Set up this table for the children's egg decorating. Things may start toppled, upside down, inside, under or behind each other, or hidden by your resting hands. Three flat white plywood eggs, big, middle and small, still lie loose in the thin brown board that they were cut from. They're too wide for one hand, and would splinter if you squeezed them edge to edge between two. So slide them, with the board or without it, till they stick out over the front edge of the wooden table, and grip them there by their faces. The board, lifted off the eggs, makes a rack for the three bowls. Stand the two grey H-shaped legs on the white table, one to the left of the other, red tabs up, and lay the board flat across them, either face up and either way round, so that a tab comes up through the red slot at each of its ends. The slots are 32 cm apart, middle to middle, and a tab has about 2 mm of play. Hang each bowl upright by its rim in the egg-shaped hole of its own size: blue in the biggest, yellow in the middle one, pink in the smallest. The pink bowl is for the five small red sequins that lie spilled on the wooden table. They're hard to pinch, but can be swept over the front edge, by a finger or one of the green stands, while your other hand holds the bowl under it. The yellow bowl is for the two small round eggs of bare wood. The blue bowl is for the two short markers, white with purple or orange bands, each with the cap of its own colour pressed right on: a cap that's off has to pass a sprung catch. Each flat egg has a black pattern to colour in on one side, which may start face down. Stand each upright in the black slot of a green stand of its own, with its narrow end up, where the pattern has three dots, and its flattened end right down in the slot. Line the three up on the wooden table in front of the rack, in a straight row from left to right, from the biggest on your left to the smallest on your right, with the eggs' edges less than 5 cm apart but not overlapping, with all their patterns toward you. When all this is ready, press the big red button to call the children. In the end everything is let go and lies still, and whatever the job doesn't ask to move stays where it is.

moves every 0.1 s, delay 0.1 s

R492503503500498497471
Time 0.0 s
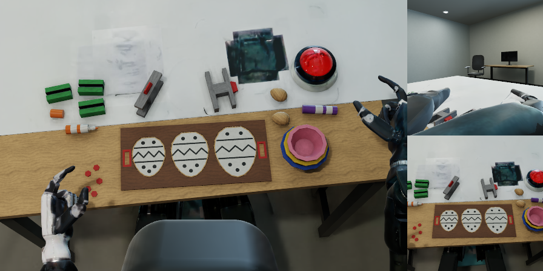C568 R583755376428476565567502574074e595777268 L435759326584462538460503592060e446792230

R485506506500496494470
R465514512500492489492
R450521517499490484500e508487519
R438525520499485480500e510481529
R436526521499483475500
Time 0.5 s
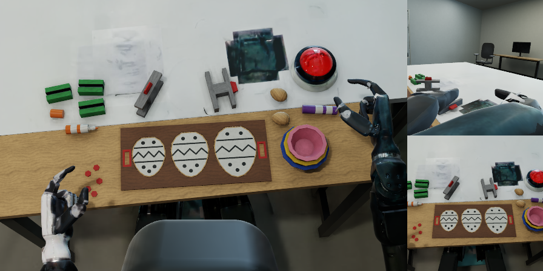C568 R565764381416494555555489583044e595774275 L435759326584462538460503592060e446792230

R437525523499482472500
R433523524499481472500
R433522524499480471500
R433521525499480470500e477467558
R433521524499480470500
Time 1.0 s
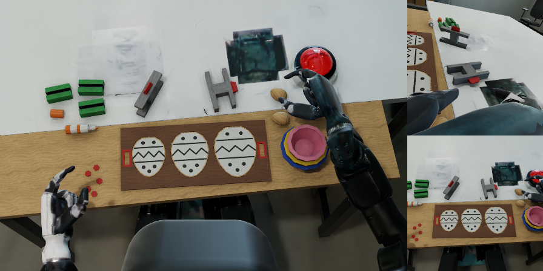C568 R537780392413541526517475595044e591763295 L435759326584462538460503592060e446792230

R435519523500481470500
R445515519501485476500
R452513515501487481500
R467509510500492487500
R478506506500495492500
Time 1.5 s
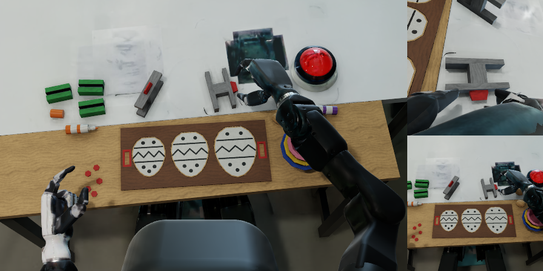C568 R515791400432573507485477596044e576753313 L435759326584462538460503592060e446792230

R488502503500497496500
R495500501
R497499501
hold
hold
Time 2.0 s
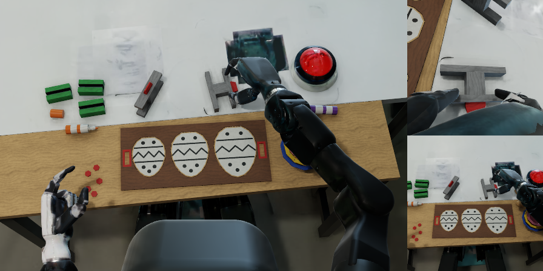C568 R513791400434575505482478596044e571751316 L435759326584462538460503592060e446792230

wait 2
R496507500
R493513500
R489517499
R488517499
R490515499
R492513499
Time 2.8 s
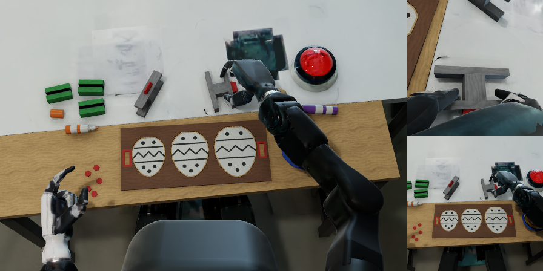C568 R509797401434575505481478596044e567753316 L435759326584462538460503592060e446792230

R495507499
R498503499
R499501500501501500460
R500501500501501500460
R500502499500500501477
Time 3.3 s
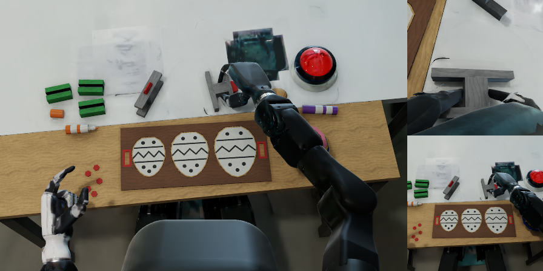C568 R508799401434575505482477596028e565753316 L435759326584462538460503592060e446792230

R500502499500500500477
R500501499500500500477
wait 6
R501491501 L503502505499501505486
R502481502500501501490 L506504510499503510486
R506474503503499492490 L513509521497506520495
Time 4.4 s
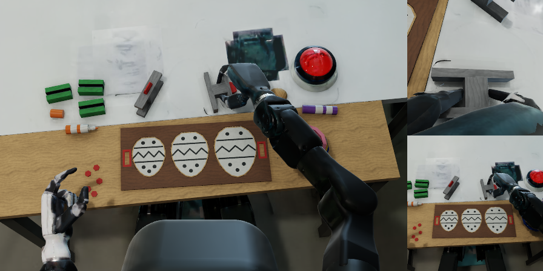C568 R507798400435575504481478596028e566752317 L435761328587469538461502592047e442792232

R510471504507496484490 L519513529496507529500e456501523
R512472505511494474490 L523512534496509533500e451498531
R515476505512494468490 L523512536497510536500
R515480504512496466490 L522511537499511536500
R515482505512499465490e480520494 L523510536499511536500
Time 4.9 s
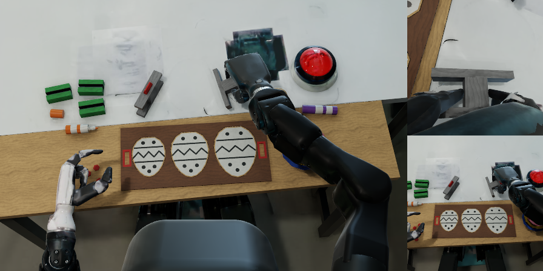C568 R517788402480597516461477589028e567746319 L446769343593525526476489596047e426791245

R507494499507506471490e467528492 L522510535499511537500
R501506493504508472490 L521508534501512536500e484488550
R499508494504508472490 L519508533502511536500e494488549
R503506497506510471490 L520506533503509535500
R504508498505510475490e455511493 L521506531504510536500
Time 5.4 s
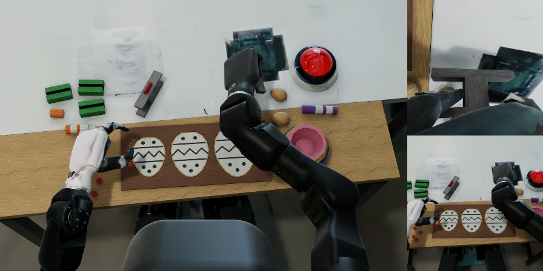C568 R526786402540588527466487593028e553753317 L456778358560579513503482598047e417785267

R499511497503509480490 L519505531504510536500e502484545
R498511497501506487490 L519506531504509536500e512487542
R497509498500504493490 L523506530505508534500
R497502500501502497490 L524507529505508534500
R497500500 L520507529505507535500
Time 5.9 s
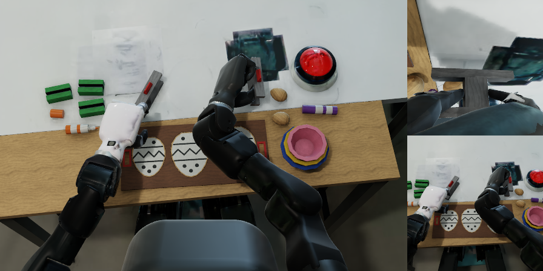C568 R526791401561576524472492596028e539756315 L463784372501599515527485595047e419778286

R498497501 L517507529506506536500e525487532
R500497502e495508494 L517508529507505536500e530489528
R500497502e494509492 L518511526506504534500
R497505497498500503490 L516511525507504534500
R498504497 L512507523506504529500
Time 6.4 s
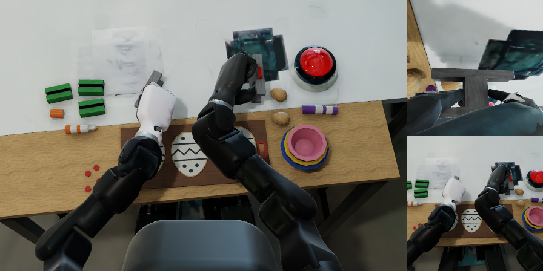C568 R527790402561575525473491596028e537758313 L468791386443577528540496592047e429772300

L511506520505504524500
Re494504495 L507503514504502517500
R500498501e492505495 L504502508502501510500
R498503499 L503500504501501504500
R497503499 L501499502e505502499
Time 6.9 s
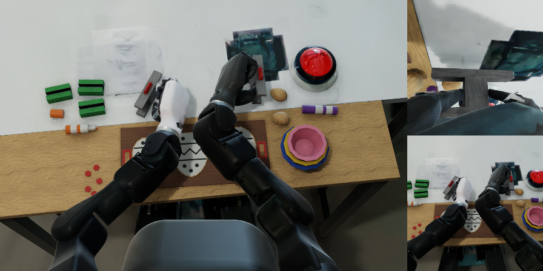C568 R527790402561575525473491596028e536760312 L471794391426558534543502590047e436768305

R498500500 L501498501e504503498
hold
L501502499
hold
hold
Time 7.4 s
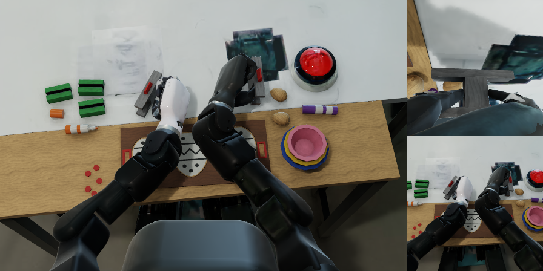C568 R527790402561576525472491596028e535760311 L471793392426557535543501590047e436768305

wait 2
R497505500499500501490
R495511499
R495513499
R496511500
R498505500
hold
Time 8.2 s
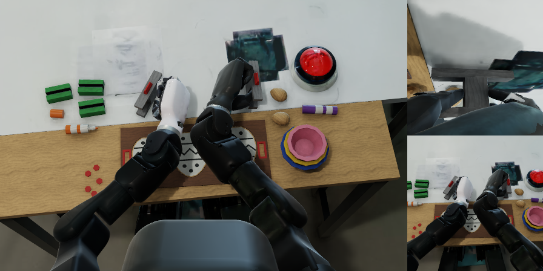C568 R525795401561576524472492596028e533760311 L471793392426557535543501590047e436768305

R499499500500501501521
R500499500499501501521
R499499501500501501517
R500499500500501501505e496501498
hold
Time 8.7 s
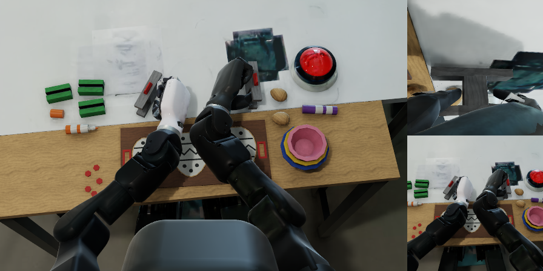C568 R526794402561576523473492596039e532760311 L471793392426557535544501590047e436768305

R499502499
R499503499
hold
hold
hold
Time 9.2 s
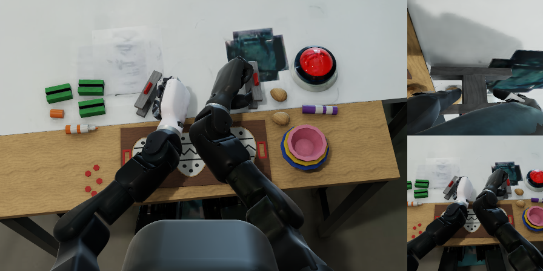C568 R525794402560576523473492596039e531760311 L471793392426557535544501590047e436768305

hold
R500501500 L493502503
R500503500 L486505506501499500500
R494501497 L481506507
R489500494500500499500 L480507507
R481499491 L484505506
R476499490 L487504505
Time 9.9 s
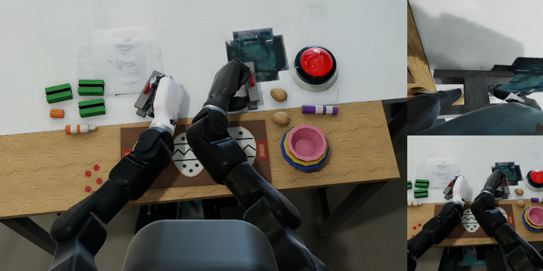C568 R522795400561576523473493596039e529760310 L466795395426557536544501590047e435768305

R478491492 L493502503
R481480494 L496500501
R491470497499501507500e502502499 L498499501500499499460
R500467497496503515500e508503501 L498499501500499499460
R509474495493507526500 L498500501500500500477
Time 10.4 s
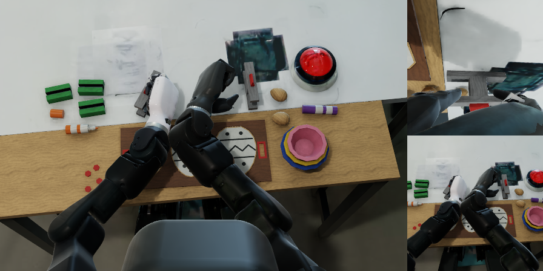C568 R514786396554582520474493596039e527760309 L464796395426557535543501590027e434768305

R515480494491509532500 L499499501500500500476
R520485492491509534500 L498499500500499500476e503503497
R523486492493509535500 Le503504497
R526487490495508535500
R529487489498507535500
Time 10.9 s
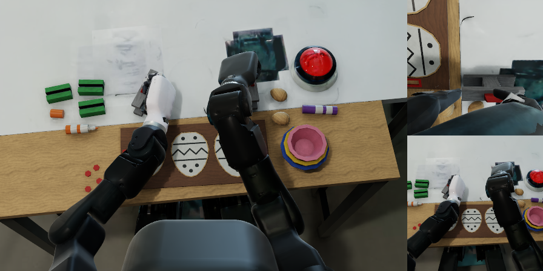C568 R519778392497600503490497599039e535763309 L463796396425557534542501591027e434768305

R534486487502506535500
R538488484505505535500
R548487479510503531500
R557487475514501527500
R556491475511502518500
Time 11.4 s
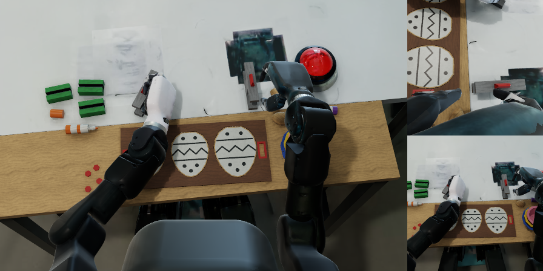C568 R534768383440579515496478597039e548772302 L463796396425557534542501591027e434769305

R551496477506503510500e545518475
R532497484503501505500e540510483
R524499490
R512500495
R503499498e508501497
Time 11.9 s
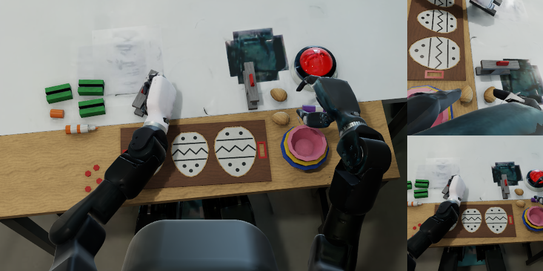C568 R549765377434572522501471596039e561778294 L463796396425557534542501591027e434769305

hold
hold
hold
hold
hold
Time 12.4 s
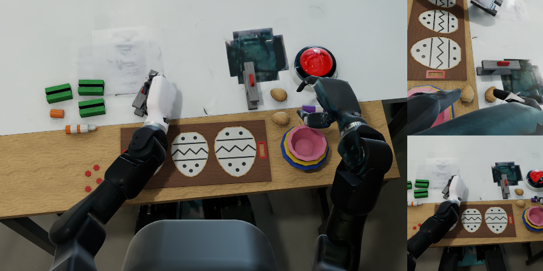C568 R549765376434572521501472596039e563777294 L463796396425557534542501591027e434768305

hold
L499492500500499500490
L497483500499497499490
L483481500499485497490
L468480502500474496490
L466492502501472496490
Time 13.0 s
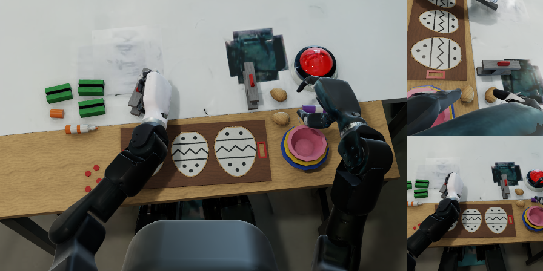C568 R549765376434572521501472596039e563777294 L455790395421559518523502597027e436768306

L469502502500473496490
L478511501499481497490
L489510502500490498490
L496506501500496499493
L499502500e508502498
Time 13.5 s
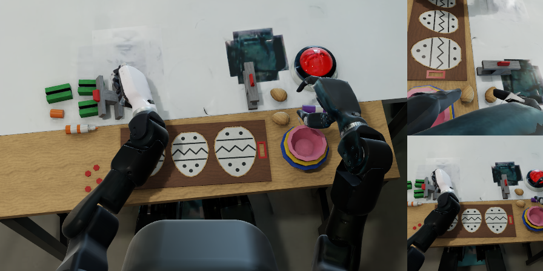C568 R549765376434572521501472596039e563777294 L445793396422563495495501600000e442766308

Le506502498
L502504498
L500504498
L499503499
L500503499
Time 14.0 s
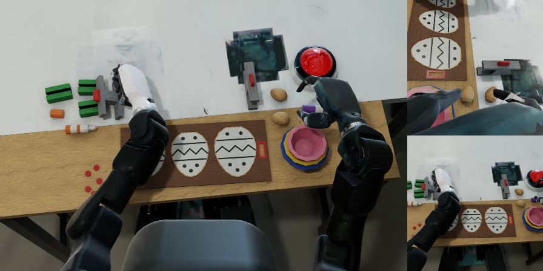C568 R549765376434572521501472596039e563777294 L446792396422563496495500600000e442766308

L500503499
L500502499
L500502499
L499502499
L499502499
L499502499
L499503499
L499503499
L499502499
hold
L497502497498499494540
L494502496497497489540
L490497496498496478529
L488493495499495468511
L484488495503495464506e486510489
L484489495505495463500e489513486
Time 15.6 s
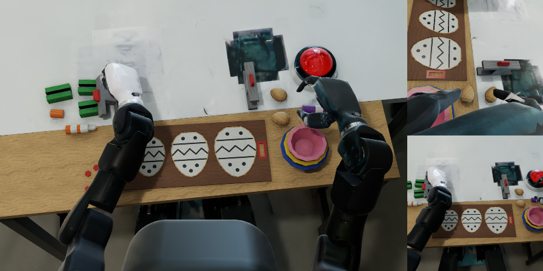C568 R549765376434572521501472596039e563777294 L444789395457590492492505600041e438768305

L486496494506495467500
L486499495507495474500
L491503495505496482500
L495505496503498489500
L499504498501499495500
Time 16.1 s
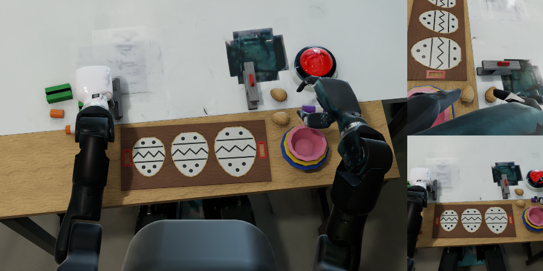C568 R549765376434572521501472596040e563777294 L440787393498600500488500599042e435773300

L499503498
hold
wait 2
L501509499
L501517499
L501522498
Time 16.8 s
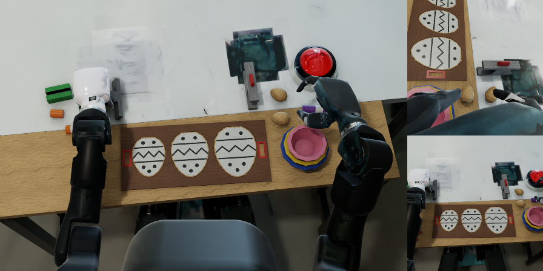C568 R549765376434572521501472596040e563777294 L439790393499600501487499599042e435774299

L501522498498500499500
L501518499
L501514499
L501508499
L502503499e506502499
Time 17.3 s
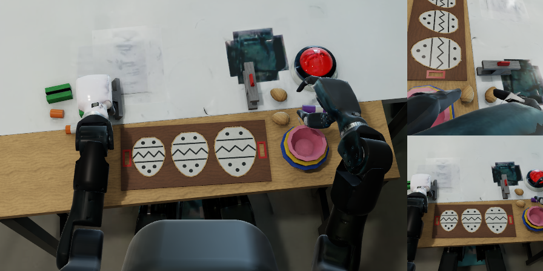C568 R549765376434572521501472596040e563777294 L439797393499600500487500599042e436775298

L502501500500500499460e506501500
L502501500500500499460
L501501500500501500476
L501500500500501500476
L501501500500500500476
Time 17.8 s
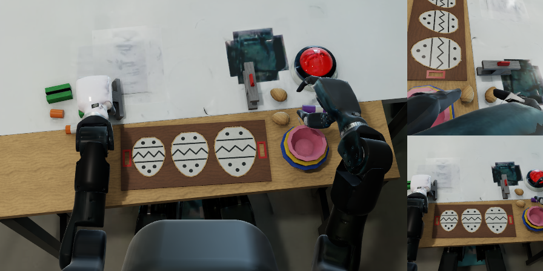C568 R549765376434572521501472596040e563777294 L439797393500600500487500599027e437775298

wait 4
L504492501500501501490
L507483503500501502490
L508485503497501514490
L509488504495502524490
L512491505494504529490
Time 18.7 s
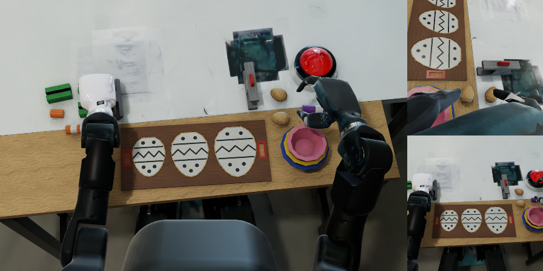C568 R549765376434572521501472596040e563777294 L441794393481598494487503599027e439773300

L511492505495505532490
L510493505497505532490
L510495504498504531490
L508498503499503525490e515495505
L508499503499503520490
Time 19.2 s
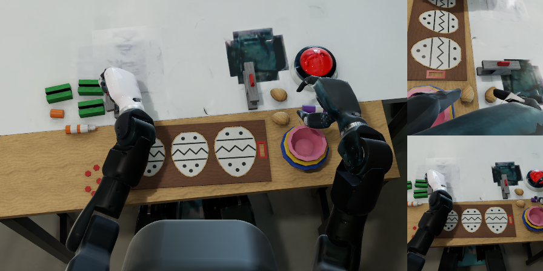C568 R549765376434572521501472596040e563777294 L443793394432573492491502600027e443770304

L507501502500502513490
L504500502500502508490
L502498502500501504490
L501497502
L501496502
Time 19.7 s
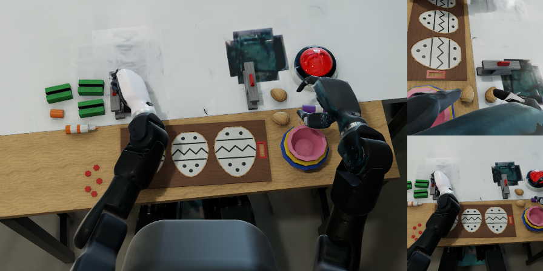C568 R549765376434572521501472596040e563777294 L445794394423563493493503600027e446769305

L501496501
L500497501
L500498501
L500497501
L500497501
L500498501
L500498501
L500497501
L500497501
L500498501
L500501501502502502490
L501505501503504503490
L500505500502502502490
L498504498
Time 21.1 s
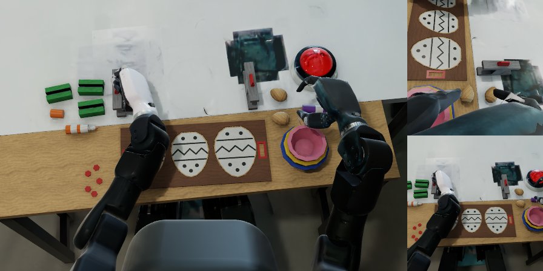C568 R549765376434572521501472596040e563777294 L445795395421562497496500600027e446770304

L499500500500500500520
L500498501500500500520
L500498501500500500514
L500498501501500500505
hold
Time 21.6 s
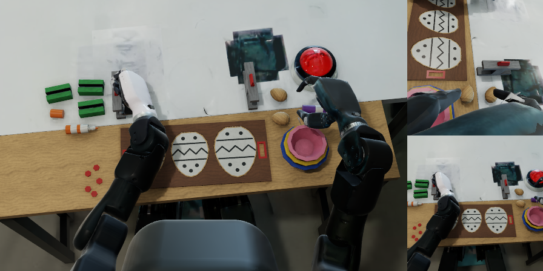C568 R549765376434572521501472596040e563778294 L445796394421562496496500600040e446770304

hold
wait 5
R491507500500498498519 L504501501
R483514500500496496519 L507502502
R466521500500487487510 L515500502
R453525500499479478500e511493508 L522498502
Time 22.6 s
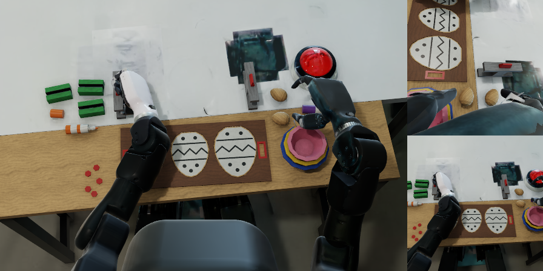C568 R543770376439577517492472596055e563777295 L447796395421562497495499600040e448769305

R459527499497476472500e522484516 L526493502
R474527500497475468500 L525491501
R488527503498476467500 L518477500500500498518e513497501
R493528504497477467500 L510466499499499497518e505498501
R499527505497481471500e518470525 L505473491497498486510
